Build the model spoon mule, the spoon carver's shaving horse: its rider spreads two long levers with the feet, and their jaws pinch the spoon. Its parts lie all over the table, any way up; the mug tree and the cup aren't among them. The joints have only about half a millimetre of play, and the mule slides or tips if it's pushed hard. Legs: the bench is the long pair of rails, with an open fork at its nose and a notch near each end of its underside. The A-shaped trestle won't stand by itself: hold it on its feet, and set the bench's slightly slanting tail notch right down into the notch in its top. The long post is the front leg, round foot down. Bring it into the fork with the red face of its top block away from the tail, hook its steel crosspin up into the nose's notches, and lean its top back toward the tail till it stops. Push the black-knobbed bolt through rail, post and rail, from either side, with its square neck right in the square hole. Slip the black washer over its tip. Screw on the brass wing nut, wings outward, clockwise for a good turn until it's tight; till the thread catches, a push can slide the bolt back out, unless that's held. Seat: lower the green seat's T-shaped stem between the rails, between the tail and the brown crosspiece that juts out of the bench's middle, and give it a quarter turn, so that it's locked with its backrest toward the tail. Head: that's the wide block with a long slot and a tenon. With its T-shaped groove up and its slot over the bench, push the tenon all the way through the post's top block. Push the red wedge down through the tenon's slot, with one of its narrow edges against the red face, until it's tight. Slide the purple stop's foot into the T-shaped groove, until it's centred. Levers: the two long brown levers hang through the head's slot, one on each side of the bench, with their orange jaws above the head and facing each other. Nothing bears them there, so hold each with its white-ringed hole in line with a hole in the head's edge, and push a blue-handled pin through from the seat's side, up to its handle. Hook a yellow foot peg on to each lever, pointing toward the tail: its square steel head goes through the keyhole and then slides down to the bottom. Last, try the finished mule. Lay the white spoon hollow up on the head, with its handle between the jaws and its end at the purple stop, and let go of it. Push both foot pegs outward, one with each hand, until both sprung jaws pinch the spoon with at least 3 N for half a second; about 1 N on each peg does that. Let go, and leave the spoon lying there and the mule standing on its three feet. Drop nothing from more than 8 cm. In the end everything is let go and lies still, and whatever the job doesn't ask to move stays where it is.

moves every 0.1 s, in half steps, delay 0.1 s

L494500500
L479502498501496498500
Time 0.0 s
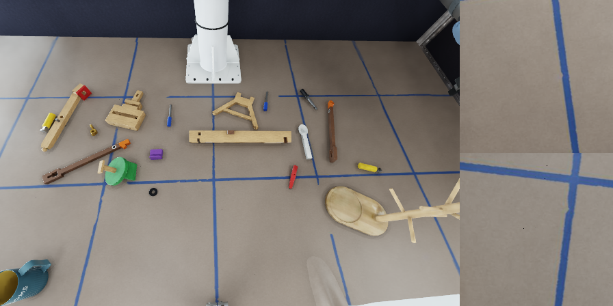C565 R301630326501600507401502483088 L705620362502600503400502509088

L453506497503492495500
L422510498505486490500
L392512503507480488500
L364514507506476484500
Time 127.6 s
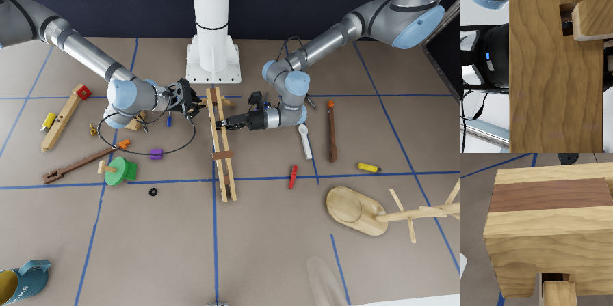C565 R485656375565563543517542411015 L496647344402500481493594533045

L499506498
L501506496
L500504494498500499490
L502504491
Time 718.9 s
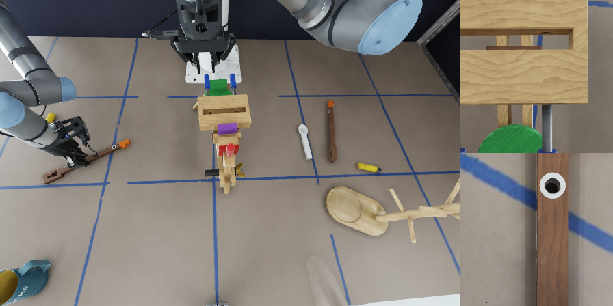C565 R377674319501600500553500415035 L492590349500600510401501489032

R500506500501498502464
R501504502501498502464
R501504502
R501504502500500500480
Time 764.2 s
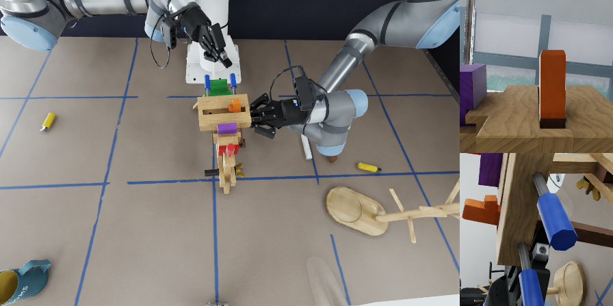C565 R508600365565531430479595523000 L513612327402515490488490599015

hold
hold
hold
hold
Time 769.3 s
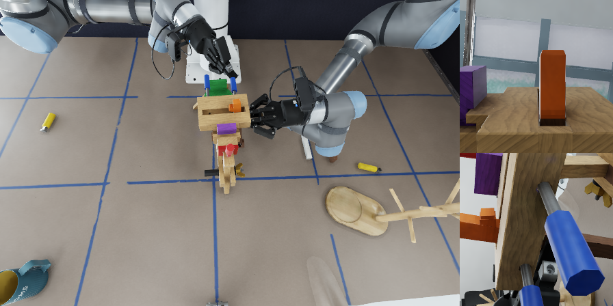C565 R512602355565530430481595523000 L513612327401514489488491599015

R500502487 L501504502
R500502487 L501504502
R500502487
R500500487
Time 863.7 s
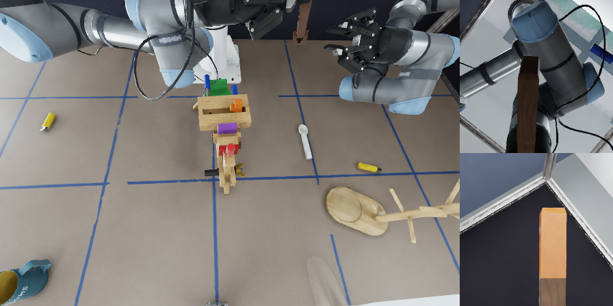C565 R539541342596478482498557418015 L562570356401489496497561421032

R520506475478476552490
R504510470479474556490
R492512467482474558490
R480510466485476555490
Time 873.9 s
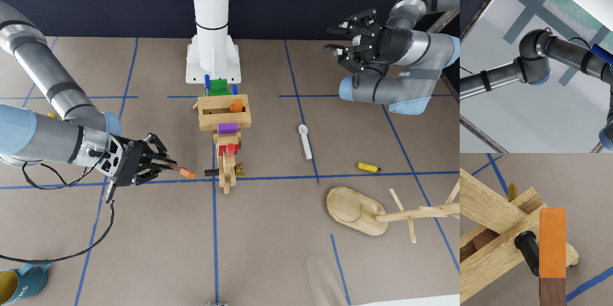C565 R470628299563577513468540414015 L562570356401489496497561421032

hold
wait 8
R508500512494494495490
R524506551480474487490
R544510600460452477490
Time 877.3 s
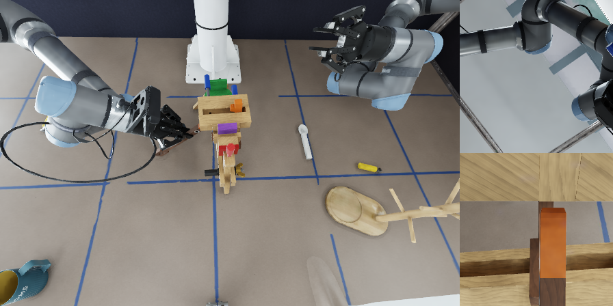C565 R480629325573567515511510401015 L551568353402487485497584445032

L375526479621472520500
L375536485625470521500
L379546492628466522500
L385554501626462525500
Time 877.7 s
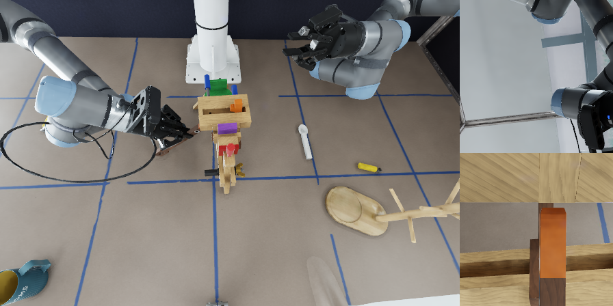C565 R480629325573567515511510401015 L536571350406491468493599491032

L397560510624460524500
L408564519618458525500
L421566528612456525500
L432566537605456523500
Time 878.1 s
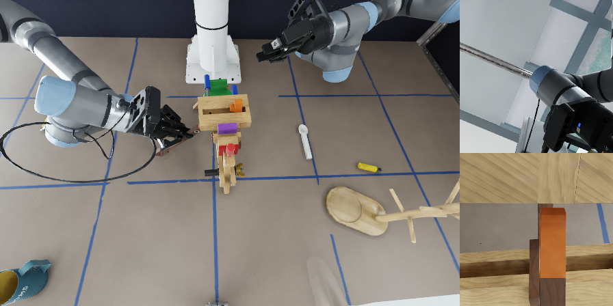C565 R480629324573567515511510401015 L523578350413503452481590540032

L446562543594456522500
L458558548585456519500
L469550549574460518500
L477542549563462515500
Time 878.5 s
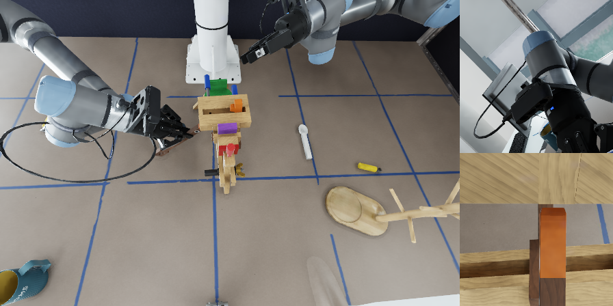C565 R480629324573567515511510401015 L516585354422518440463564567032

L484534544552468514500
L488526537539474511500
L494518529528482508500
L496512520518488505500
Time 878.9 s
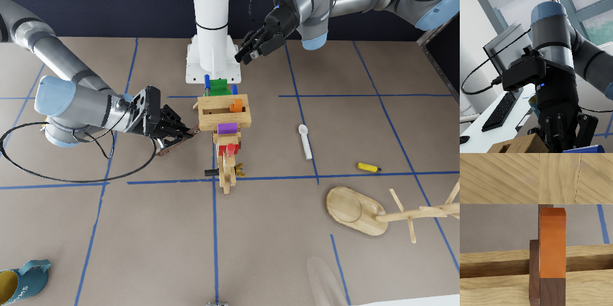C565 R480629324573567515511510401015 L514590359429528435450546574032

L498508513509494503500
L498504507504496501500
L497502505
L499502502
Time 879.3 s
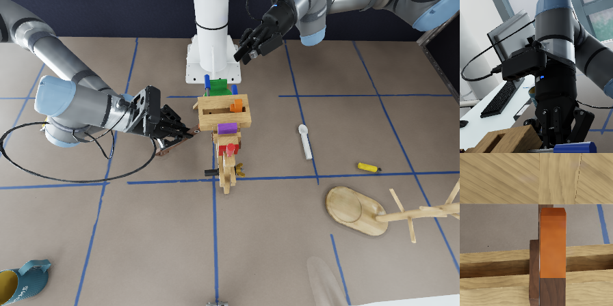C565 R480629324573567515511510401015 L514591361431530434447541574032

hold
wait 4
L496500499502498501500
L485508498509494503500
L470518498521486506500
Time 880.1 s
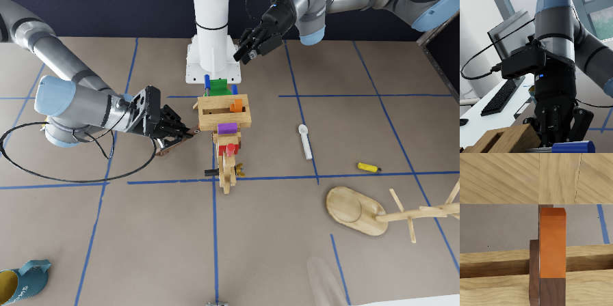C565 R480629324573567515511510401015 L513591361432531433446540574032

L453530497530476510500
L439538499539466513500
L428542503544458516500
L423542506547452517500
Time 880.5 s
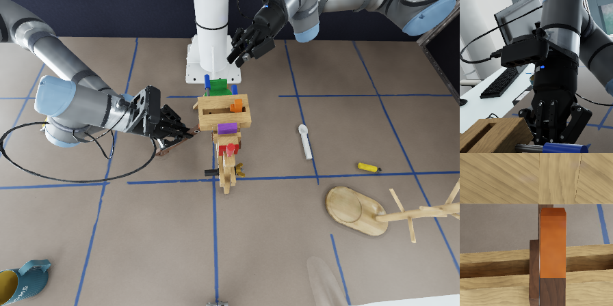C565 R480629324573567515511510401015 L508594361437536432438530573032

L422538511546450520500
L427532513541450519500
L434524516535452519500
L444516515528458517500
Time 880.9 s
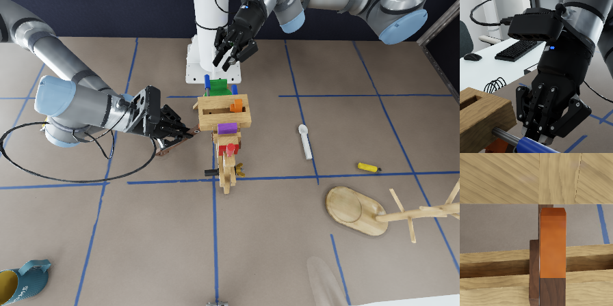C565 R480629324573567515511510401015 L500598362446544428425513564032

L460510512520468513500
L473506508513480509500
L485504505507488504500
L492504502502494501500
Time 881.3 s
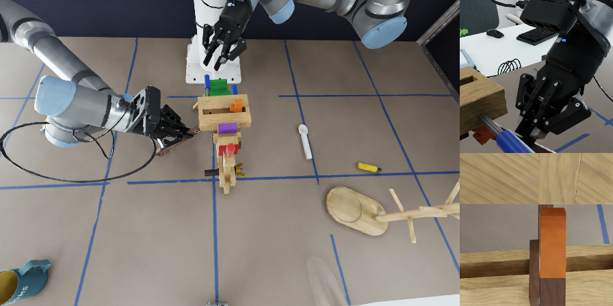C565 R480629324573567515511510401015 L493600363455549425414501551032

L496502501
hold
hold
hold
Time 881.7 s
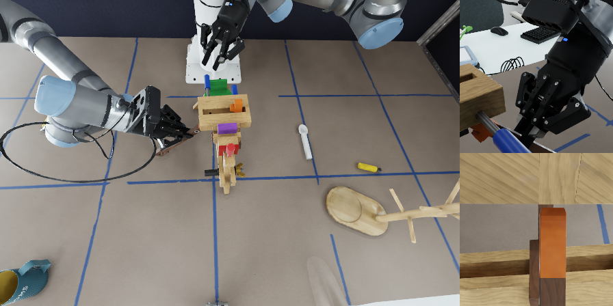C565 R480629324573567515511510401015 L493600364457550425413500550032

hold
hold
hold
L502500499500500500468
L502500499500500500468
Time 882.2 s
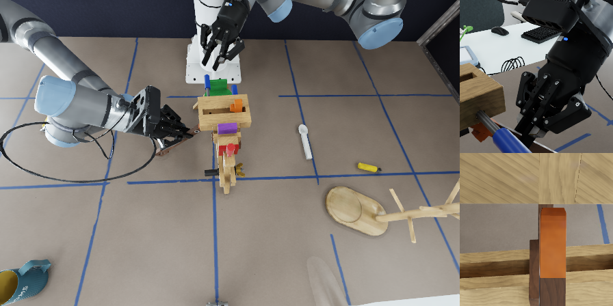C565 R480629324573567515511510401015 L493600364457550425413500550032

R502496501499498502490 L502500499500500500468
R502492499
R504488501499498504490 L500500500500500500476
R504486501 L500500500500500500492
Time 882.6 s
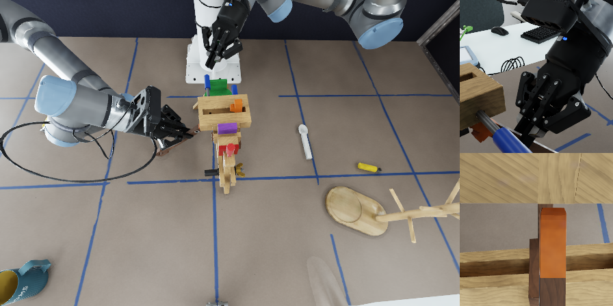C565 R480629325572567515511510401015 L493600364457550425413500550004

R504484499
R503484497
R505484496
R505484496
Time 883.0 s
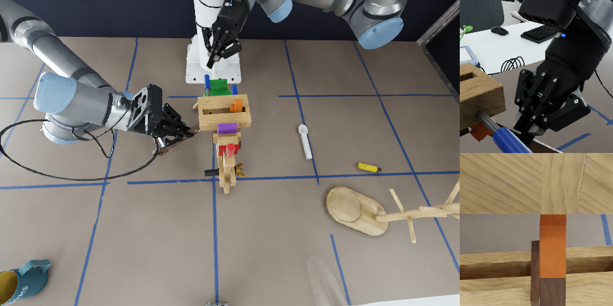C565 R481628325571568515511510401015 L493600364457550425413500550000

R506484498
R506486498
R506486498
R506488498
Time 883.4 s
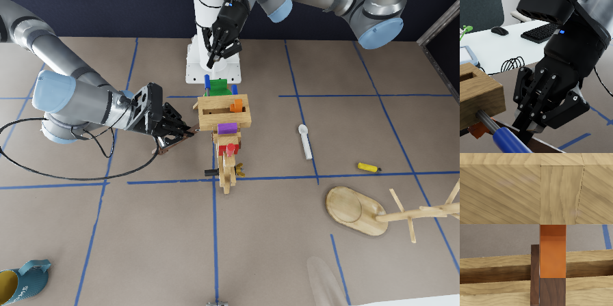C565 R481627325571568515511510401015 L493600364457550425413500550000

R506488498
R506488498499500496490
R506486498
R506488498
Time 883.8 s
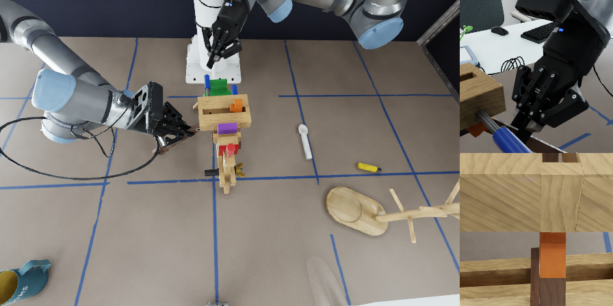C565 R482626325571568515512510401015 L493600364457550425413500550000

R505488496501502496490
R505490496
R505488496501502496490
R505490496
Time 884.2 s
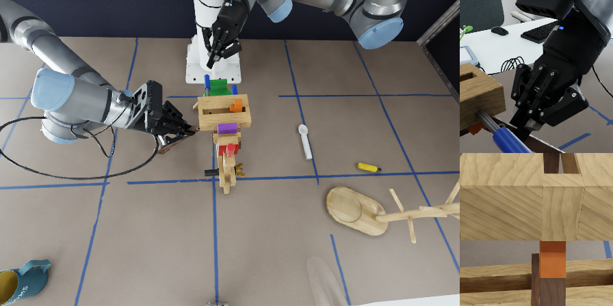C565 R482625325572567515511510401015 L493600364457550425413500550000

R503492497
R503494497
R501494498
R501494498
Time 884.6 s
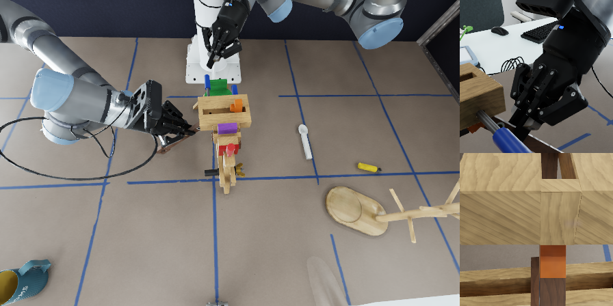C565 R482624325573566515511510401015 L493600364457550425413500550000

R501496498
hold
hold
hold
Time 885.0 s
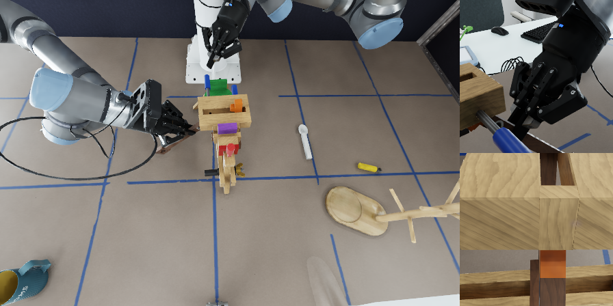C565 R483624324574566515511510401015 L493600364457550425413500550000

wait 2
R502498501499500496490
R506494500500500494490
R511488501500500487490
R515484502502502485490
R519482501503502482490
R521480502503502480490
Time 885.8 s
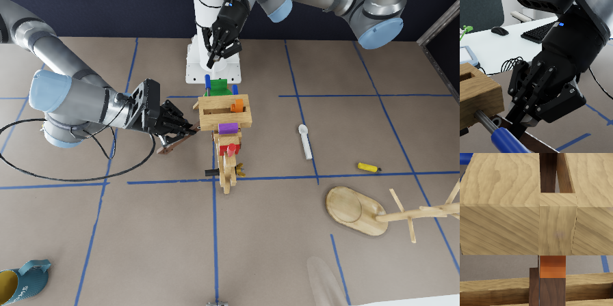C565 R484622324576563515511510401015 L493600364457550425413500550000

R521480502503502482490
R520482504503502482490
R518484505504502484490
R516486504502500487490
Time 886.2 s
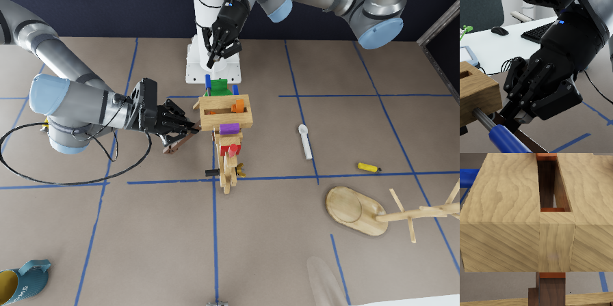C565 R486620324581557514511510401015 L493600364457550425413500550000

R512492505502500491490
R509496503500500494490
R506498505
R503500503
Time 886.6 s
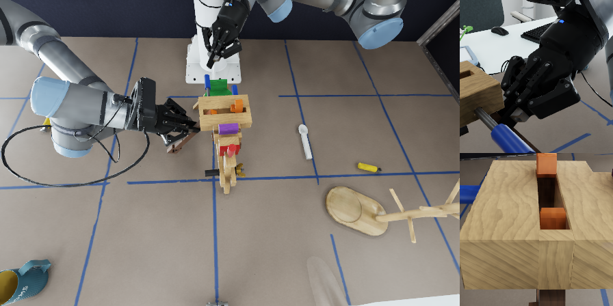C565 R487618324583553514511510401015 L493600364457550425413500550000

R503500503
R503502503
R503502503
R501502504
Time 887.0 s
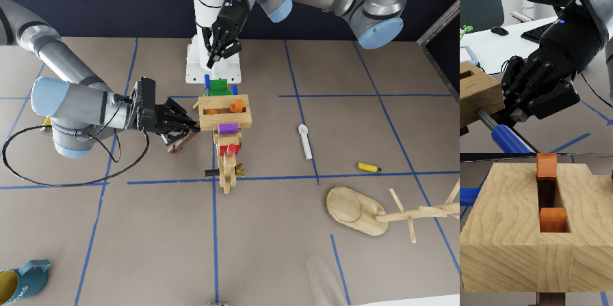C565 R488618324584553514511510401015 L493600364457550425413500550000

hold
hold
hold
hold
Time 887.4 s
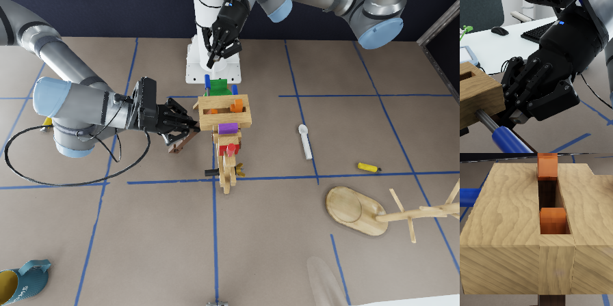C565 R488618324584552514511510401015 L493600364457550425413500550000

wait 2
R506494498502500493490
R510488499502502485490
R521480500503504474490
R529472500504504465490
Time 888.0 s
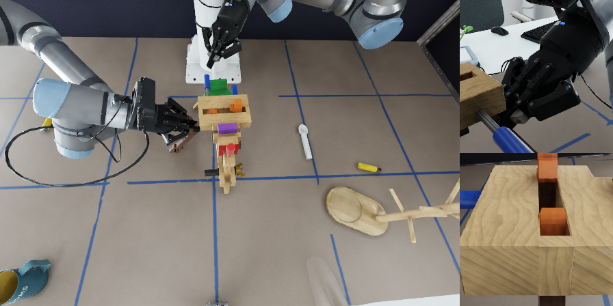C565 R488618324585550515511510401015 L493600364457550425413500550000

R534470500504506459490
R534470500505506455490
R530476502505504461490
R521482502505504467490
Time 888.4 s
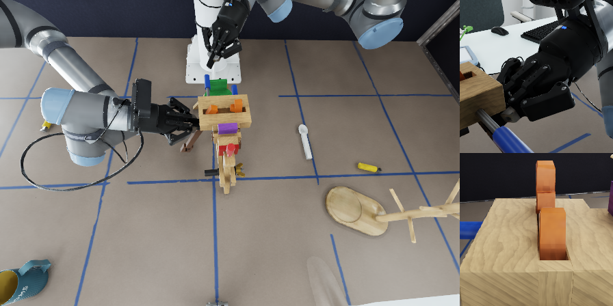C565 R492615324592536513510510401015 L493600364457550425413500550000

R517486501503502476490
R513490500503502480490
R511492501502502485490
R510492499502500487490
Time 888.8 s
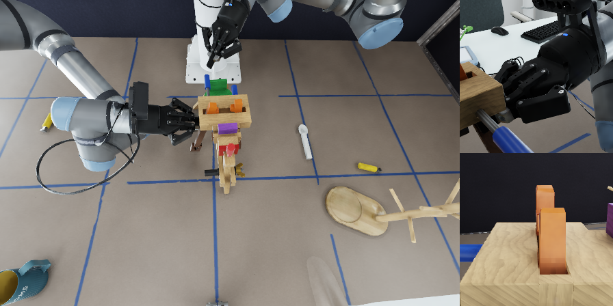C565 R494613325596525512510510401015 L493600364457550425413500550000

R510494499500500487490
R508494500502500491490
R510494499500502487490
R513492500502502485490
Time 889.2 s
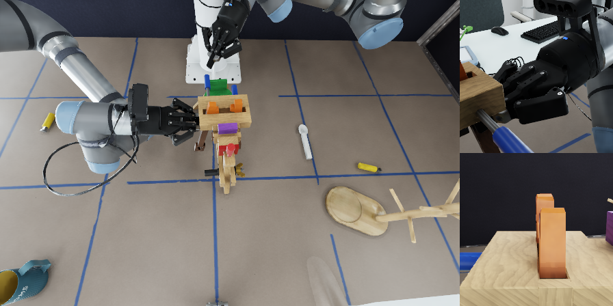C565 R495613325597520512510510401015 L493600364457550425413500550000

R511492501502502487490
R508494500501502489490
R506496500500500494490
R504498499
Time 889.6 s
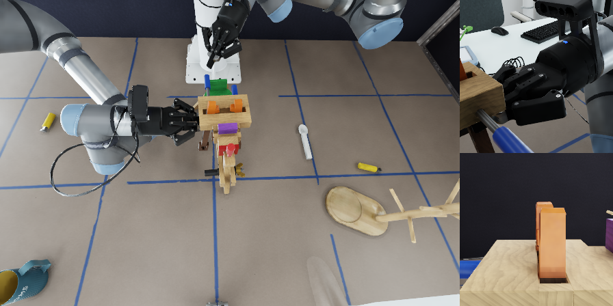C565 R496612325598515512510511401015 L493600364457550425413500550000

hold
hold
hold
hold
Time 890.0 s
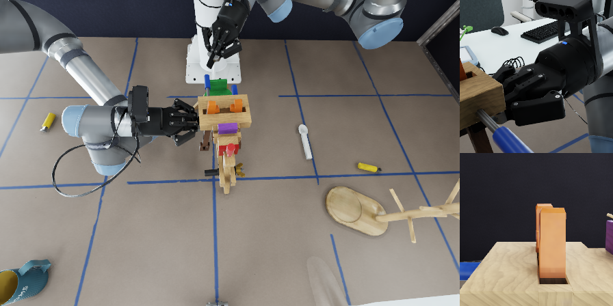C565 R496612325598514512510510401015 L493600364457550425413500550000

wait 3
R500498500 L498502492
R502498501500496500490 L495504485501500502500
L494506479
L493508475501498504500
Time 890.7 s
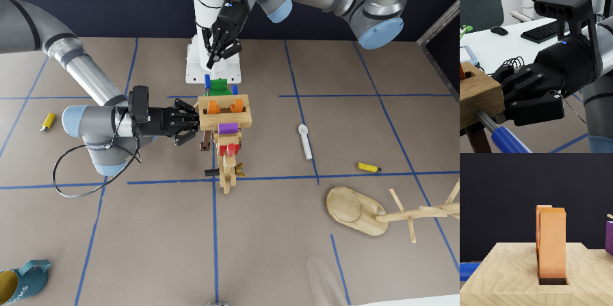C565 R496612325598514512511510401015 L492600363457550425413500550000

L493508475
L493506477
L494506479
L496504478
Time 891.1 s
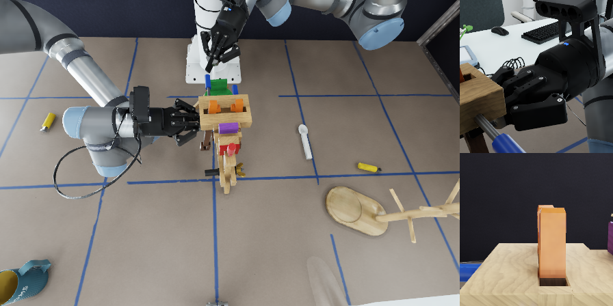C565 R497612325598514514512510401015 L492601360457549425413499549000

L496504480
L499504482
L497502484
L500502485
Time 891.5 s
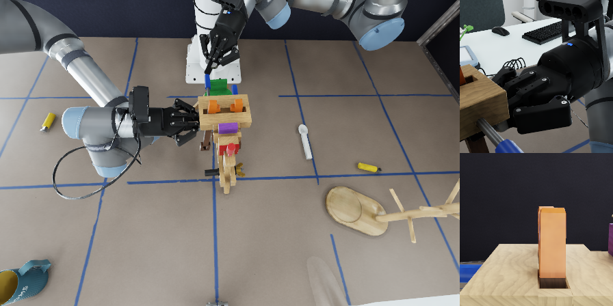C565 R496611325598514514513510401015 L491602358457549425413498549000

L500502485
L500502487
L500502487
L501500489
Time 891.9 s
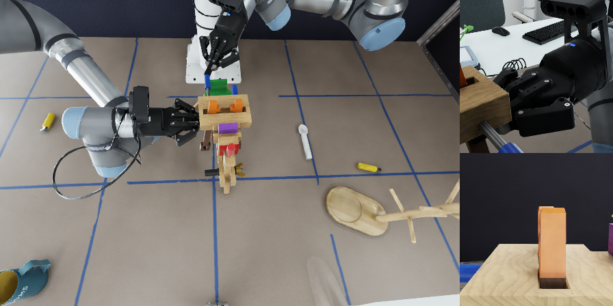C565 R496611325598514514512510401015 L491602357457549425413498549000

L502500491
L500500492
L500500494
L500500494
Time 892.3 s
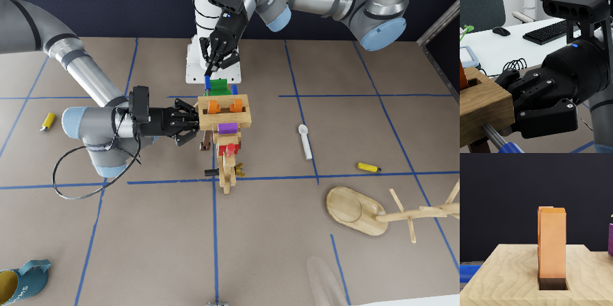C565 R496611325598514514512510401015 L491602356457549425413498549000

R501502502 L500500494
R502504501 L500500494
R501504502 L501500496
R501504502 L501500496
R500504500
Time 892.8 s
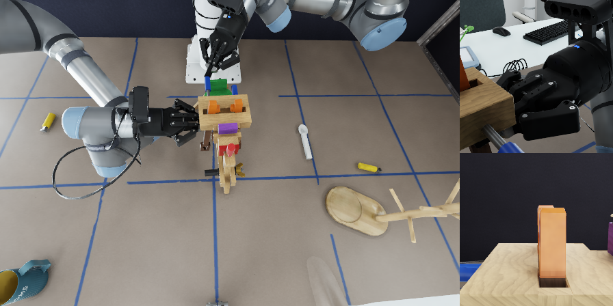C565 R496612325598514514512510401015 L491602355457549425413498549000

R498502501
L499500498
R498498501 L499500498
L501500496
R500496500 L501500496
L500500494
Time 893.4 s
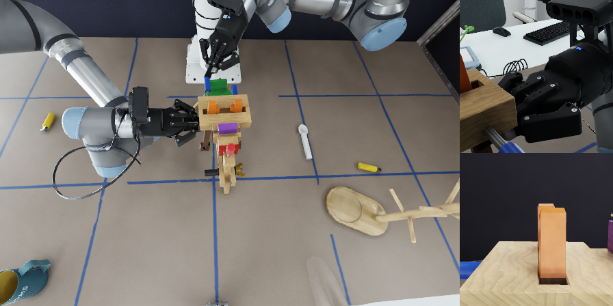C565 R496612325598514514512510401015 L491602354457549425413498549000

R502498499 L501500496
hold
hold
hold
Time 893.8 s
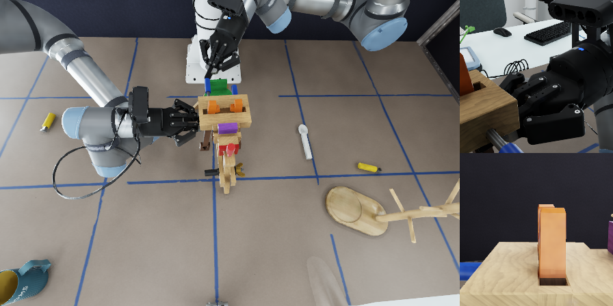C565 R496612325598514514512510401015 L491602353457549425413498549000

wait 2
L499502496
R500500500 L500504494
L502504491
L501502489
L501502489
R498502501 L501500489
L501500489
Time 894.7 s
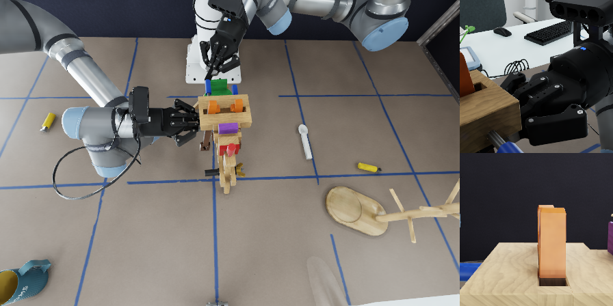C565 R496612325598514514512510401015 L492603352457549425413498549000

L501500489
L500500487
L500502487
L500502487
